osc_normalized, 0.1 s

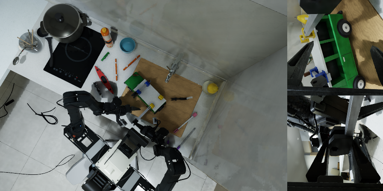R 235 64 155, -10 99 0, 1 0 -100, 30. L 291 123 122, 55 -62 -56, -46 34 -82, 92. Camera 237 8 1458, 12 10 -99, 65 -76 1

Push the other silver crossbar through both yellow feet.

[0.010, -0.002, -0.006, -0.003, -0.001, -0.006, 1.00, 0.000, 0.000, 0.000, 0.000, 0.000, 0.000, -1.00]
